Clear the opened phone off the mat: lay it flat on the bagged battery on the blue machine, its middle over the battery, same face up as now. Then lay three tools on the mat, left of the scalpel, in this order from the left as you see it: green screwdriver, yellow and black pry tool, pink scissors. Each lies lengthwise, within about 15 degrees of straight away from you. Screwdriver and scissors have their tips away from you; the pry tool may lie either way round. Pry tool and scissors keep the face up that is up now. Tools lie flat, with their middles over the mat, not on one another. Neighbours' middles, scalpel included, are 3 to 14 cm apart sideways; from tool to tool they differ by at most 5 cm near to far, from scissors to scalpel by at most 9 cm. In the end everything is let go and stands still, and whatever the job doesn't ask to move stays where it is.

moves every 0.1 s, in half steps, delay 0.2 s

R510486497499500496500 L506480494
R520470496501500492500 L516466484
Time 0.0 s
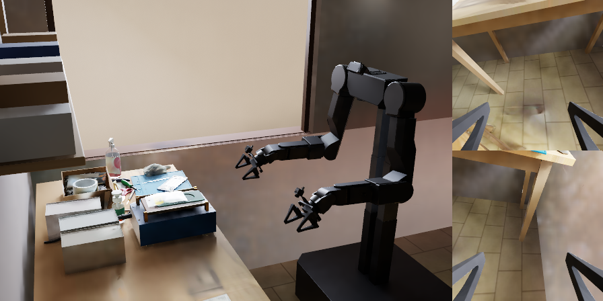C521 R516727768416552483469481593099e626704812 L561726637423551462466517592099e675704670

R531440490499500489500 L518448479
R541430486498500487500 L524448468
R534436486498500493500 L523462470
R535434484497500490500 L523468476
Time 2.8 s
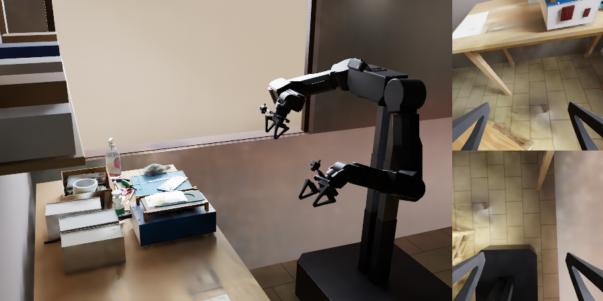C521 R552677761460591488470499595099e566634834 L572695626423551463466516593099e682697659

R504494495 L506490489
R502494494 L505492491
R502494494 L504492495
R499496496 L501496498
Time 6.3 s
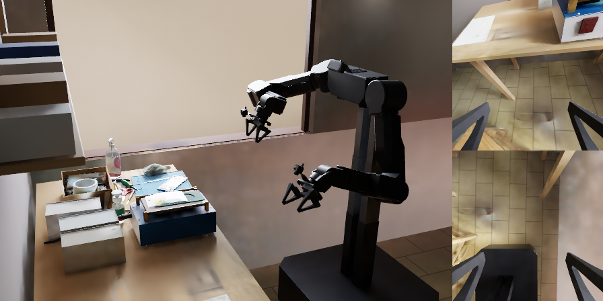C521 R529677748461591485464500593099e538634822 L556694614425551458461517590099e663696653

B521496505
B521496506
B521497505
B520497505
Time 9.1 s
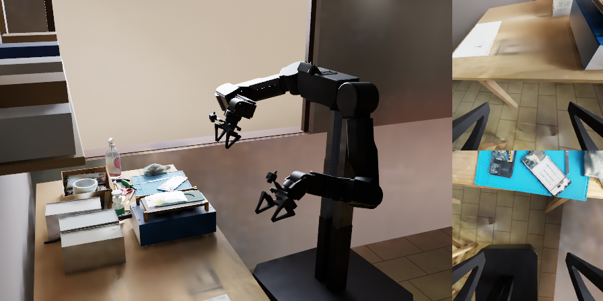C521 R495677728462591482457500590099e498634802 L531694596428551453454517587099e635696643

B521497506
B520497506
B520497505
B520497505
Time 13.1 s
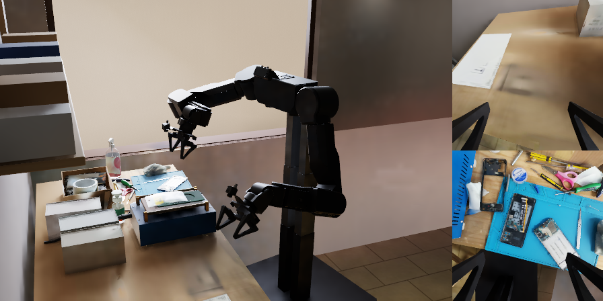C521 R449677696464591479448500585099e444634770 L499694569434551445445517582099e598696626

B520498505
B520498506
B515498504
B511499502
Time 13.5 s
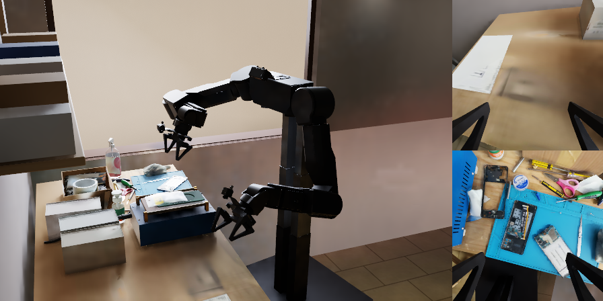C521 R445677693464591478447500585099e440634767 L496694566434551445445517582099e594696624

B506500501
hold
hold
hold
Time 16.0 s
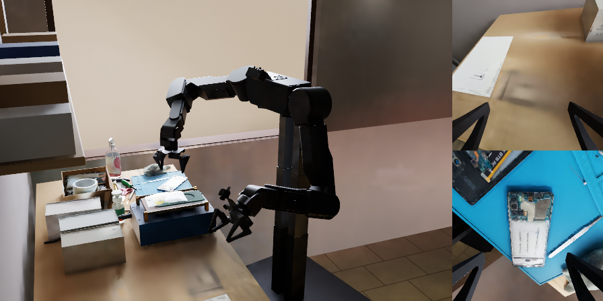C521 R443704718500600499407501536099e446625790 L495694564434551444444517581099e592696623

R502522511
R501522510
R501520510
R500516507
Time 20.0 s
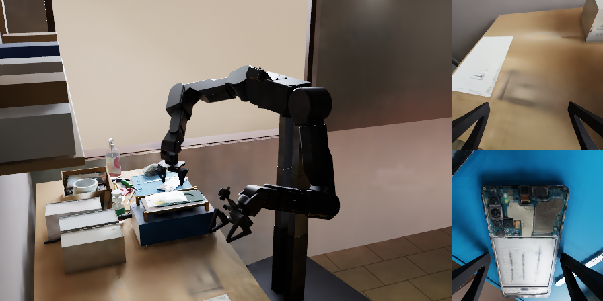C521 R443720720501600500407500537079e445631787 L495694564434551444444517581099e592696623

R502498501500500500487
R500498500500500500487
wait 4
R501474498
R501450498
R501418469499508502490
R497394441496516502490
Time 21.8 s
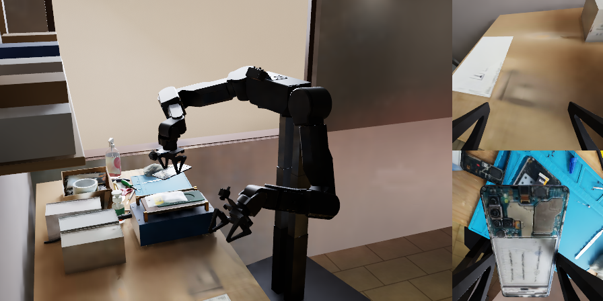C521 R446692691502600501424501565073e436629763 L495694564434551444444517581099e592696623

R497466448497510501490
R494460439499518502490e489454431
R498454418496516502490e491446411
R493458441497508508490
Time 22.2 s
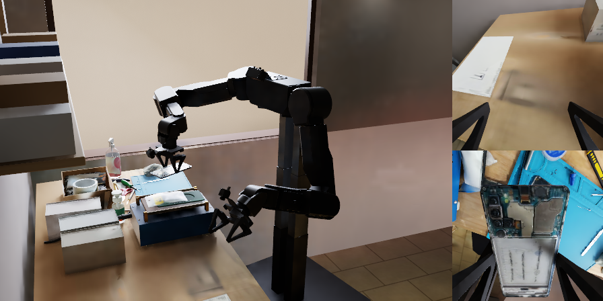C521 R447687680504600502432501574073e433625749 L495694564434551444444517581099e592696623

R493472448498512503490
R496472440500518500490
R498466418497518501490e507462416
R498466437496510502490e506456439
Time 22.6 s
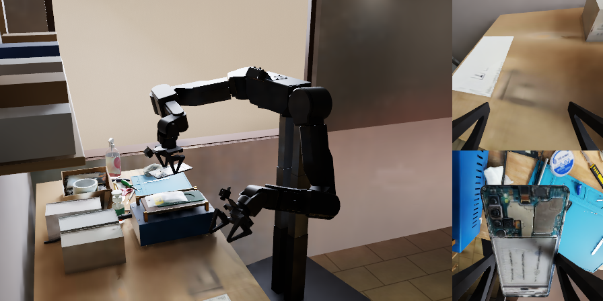C521 R447684669501600503439498579073e432620736 L495694564434551444444517581099e593696623

R486466444496512507490
R490478439498520503490
R500480419499518502490
R505480437498510499490e515476440
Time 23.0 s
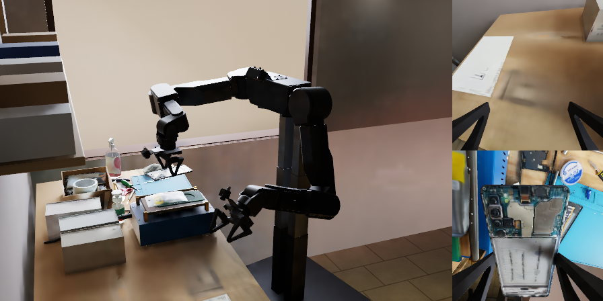C521 R447681657500600502448498585073e434616723 L495694564434551444444517581099e593696623

R497480441498514499490e516474449
R485474435497520505490
R489476417495520504490
R501478439497510501490
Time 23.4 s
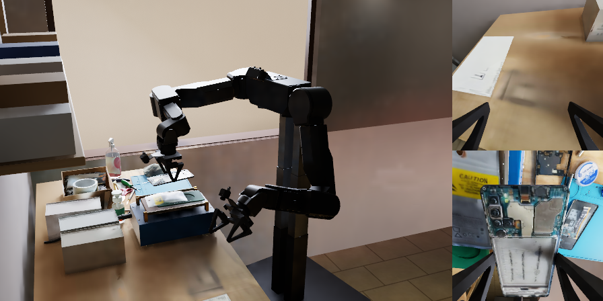C521 R449681647502600503454498589073e437616712 L495694564435551444444517581099e593696623

R497482441497516501490
R492486438497522501490
R497486427496520500490
R503486452497512501490
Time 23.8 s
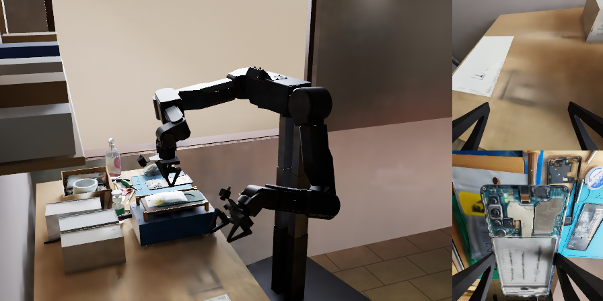C521 R449681633500600502465498594073e443616699 L495694564435551444444517581099e593696623

R496506476498508499490
R493518486
R493524488e507510490
R503516485e509502487
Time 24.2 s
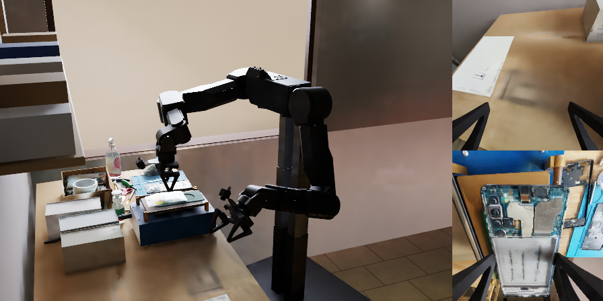C521 R449682627500600502469498595073e447617692 L495694564435551444444517581099e593696623

R505500489
R497500493
R498506499
R500510500
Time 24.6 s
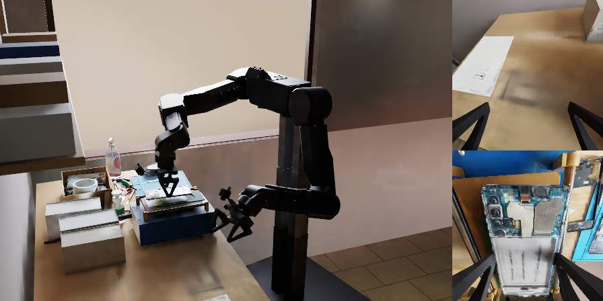C521 R449685624501600501470499595073e448620691 L495694564435551444444517581099e593696623

R501508498
R499504497
R499504497
hold
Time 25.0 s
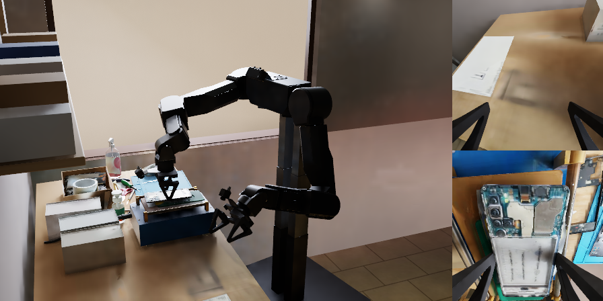C521 R449689625501600501470499596073e448621691 L495694564435551444444517581099e593696623

hold
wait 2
R501500498500502500520
R501500498500500500520
R501498498500500500515
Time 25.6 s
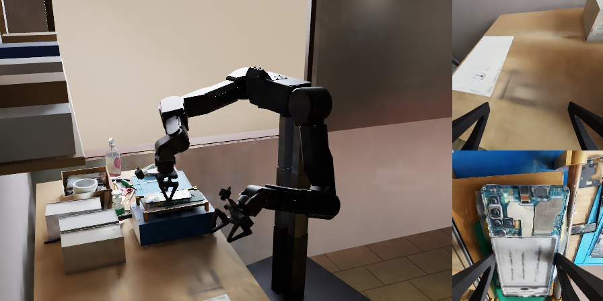C521 R449689625500600501471499596076e448622691 L495694564435551444444517581099e593696623

R503496499
R503496499
R503496499
R503496499
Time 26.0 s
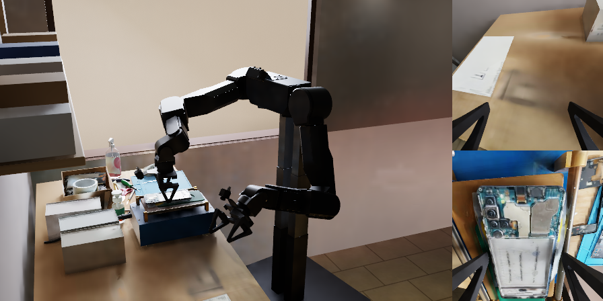C521 R449689625500600501471499596090e448622691 L495694564435551444444517581099e593696623

R503474499
R503450499
R492422509499494502500
R479402517498486503500
R458428542497474505496
R440464564498468506500
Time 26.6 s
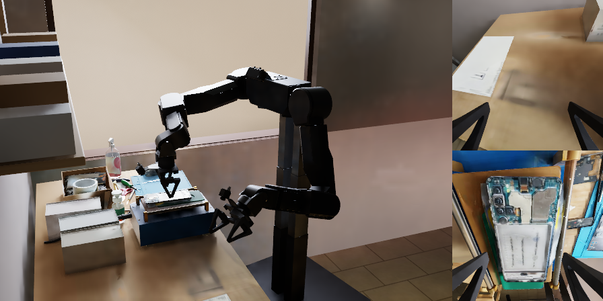C521 R451680625503600501466500594090e446616693 L495694564435551444444517581099e593696623

R441492581501468503493
R449498579501466503500
R465486551500478504500
R462486552500480504500
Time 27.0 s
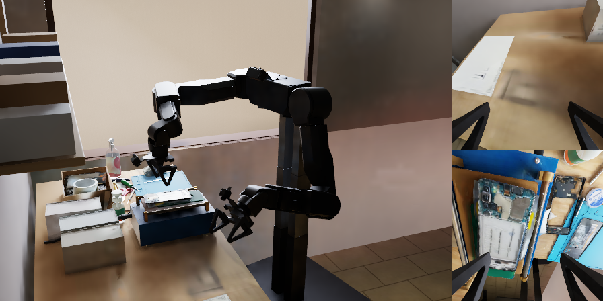C521 R443679636503600501444501583083e440609704 L495694564435551444444517581099e593696623

R459492557500470504500e481464562
R460492558501480503500e485464557
R450492563502484504492
R456496560498472503492
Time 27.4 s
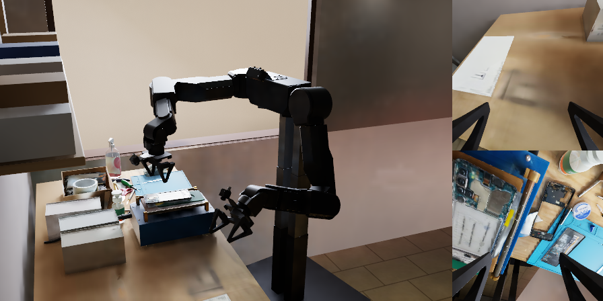C521 R438680643502600501432501573083e437607713 L495694564435551444444517581099e593696623

R462496559500480504500
R453498565501482503500
R459498557499466502500
R453502569501466503493
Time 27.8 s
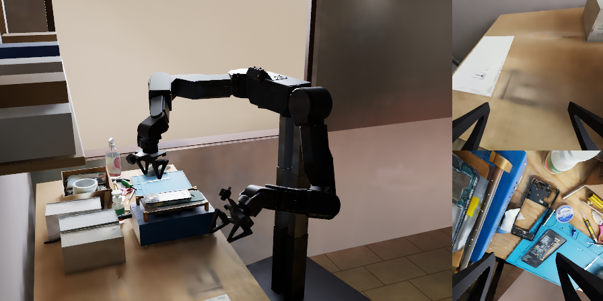C521 R432682653502600501420501560074e434605723 L495694564435551444444517581099e593696623

R444504578500470504493
R446504577501468503492
R445504574501470503500e497482560
R456498550500486504500
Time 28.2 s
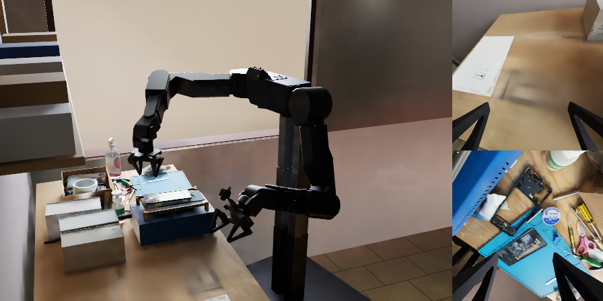C521 R426685664502600501406502535066e433604734 L495694564435551444444517581099e593696623

R449496553500486504495
R450500556498472503495
R449500553500488504500
R445502560500490504500
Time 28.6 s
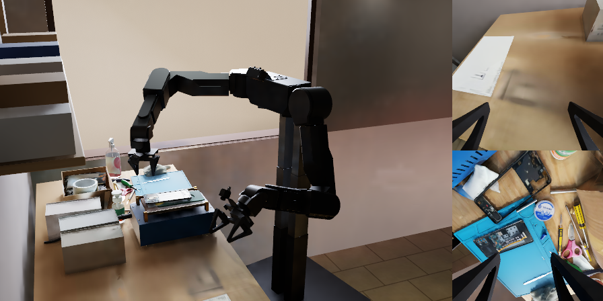C521 R421689673503600500400503509059e432604741 L495694564435551444444517581099e593696623

R452506559499474502500
R458504554501488503500
R449506560501490506493
R454512563501474503493
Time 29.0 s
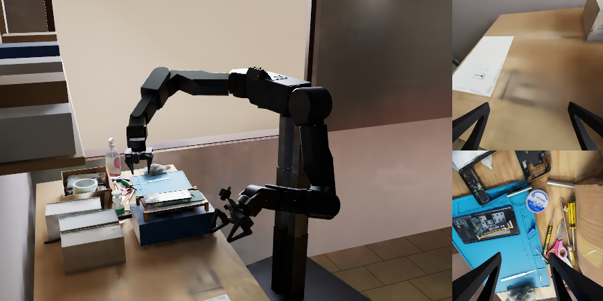C521 R414691682502600500400502496059e432604746 L495694564435551444444517581099e593696623

R460508555502488501500e501512532
R452512564502490501500e501516536
R457514563497474501500
R459504549499488502500
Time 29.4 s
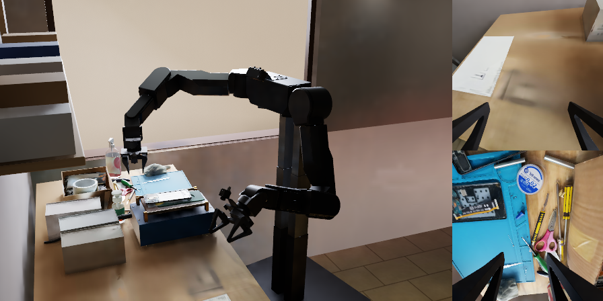C521 R409694690501600501402501478051e432606749 L495694564435551444444517581099e593696623

R455502554499488502492
R456510560497474501492
R461508553501488503495
R460506555499490502500
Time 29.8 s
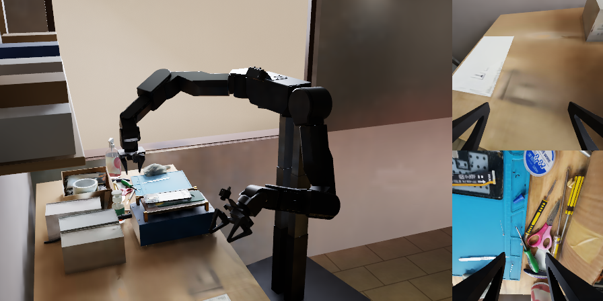C521 R403698699501600500411501455043e432608752 L495694564435551444444517581099e593696623

R461506553497476501500
R466504545500488500500
R473504538499488502492
R474506533497478501492
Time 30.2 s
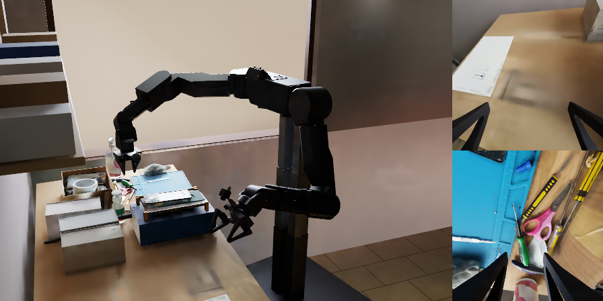C521 R398701707500600502417501444043e432610753 L495694564435551444444517581099e593696623

R479506532498484499500
R485510524
R489510517
R489514521
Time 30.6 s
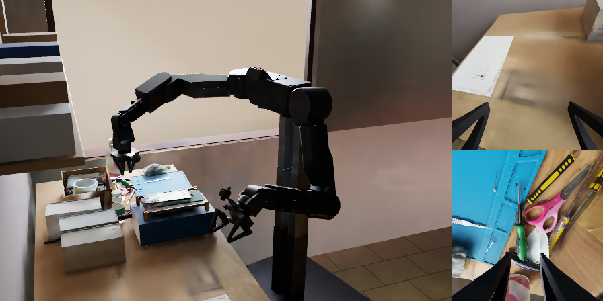C521 R395704712501600501426501433035e432612753 L495694564435551444444517581099e593696623

R488510518
R486506517
R489506517
R489508517
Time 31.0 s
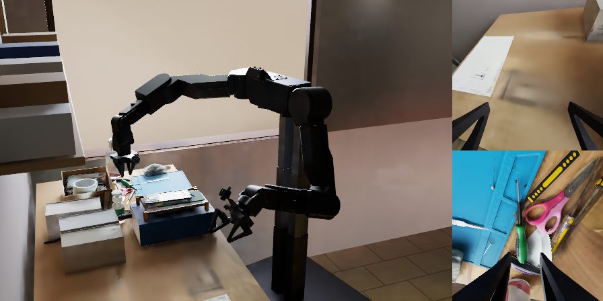C521 R393707713501600500426500433035e432613753 L495694564435551444444517581099e593696623

R491508518
R491502513
R496498507
R495496504
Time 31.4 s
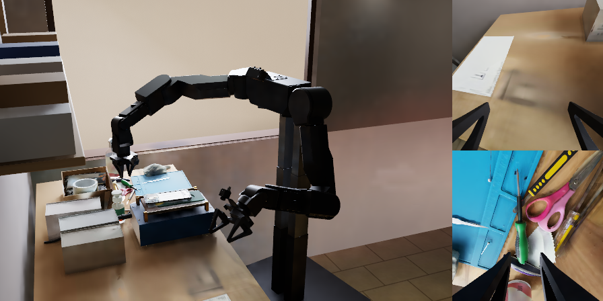C521 R393709715501600500425500434035e432614753 L495694564435551444444517581099e593696623

R495496504
R495494504
R495494504
R496494502
R496494502
R496494502
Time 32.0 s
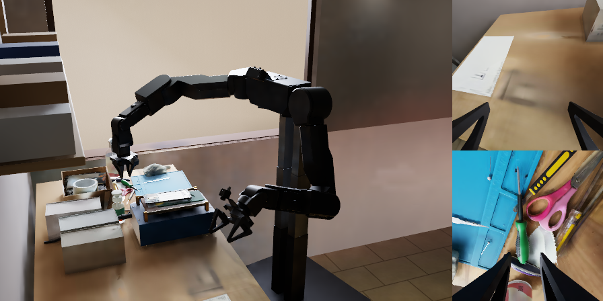C521 R392710716501600500425501434035e432614753 L495694564435551444444517581099e593696623

R496494502
R497494501
R499496502
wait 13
R500512504500496500500
R499524509
R501522513501496498500
R507526512
R501526510
R504522505
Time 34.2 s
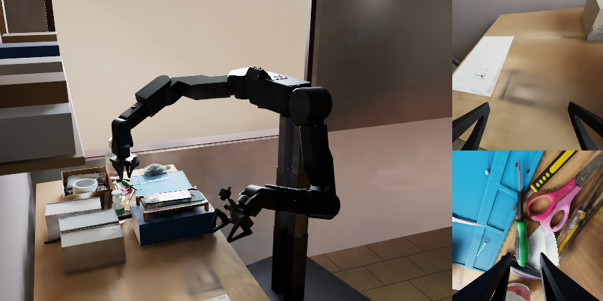C521 R392712717500600499427499432035e432615753 L495694564435551444444517581099e593696623

R502520504
R504518498
R503520499
R504520500
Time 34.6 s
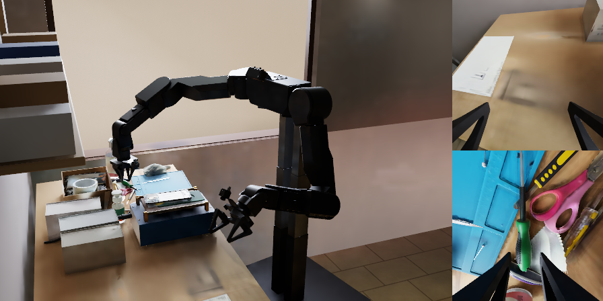C521 R391715717500600499427499432035e432617752 L495694564435551444444517581099e593696623

R503518502
R503514499
R503514499
R503512499
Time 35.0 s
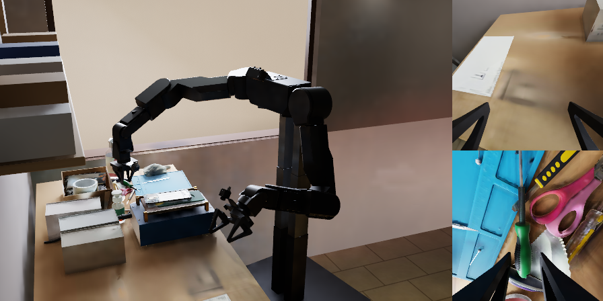C521 R391718718500600499427499432035e432618751 L495694564435551444444517581099e593696623

R504508500
R504506500
R504506498
R504506498502500501473
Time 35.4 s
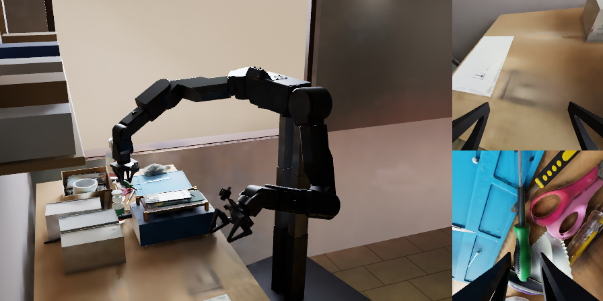C521 R391718718500600499427500432035e432619751 L495694564435551444444517581099e593696623

R503506499502500501473
R507504497499498497485
R507502497499498497488
R506502499503500499488
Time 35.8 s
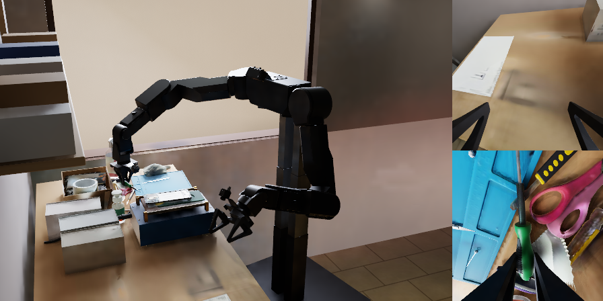C521 R391719718500600499427499432020e432619751 L495694564435551444444517581099e593696623

R504502498502500501488
R503502499
R504502500
R503502502
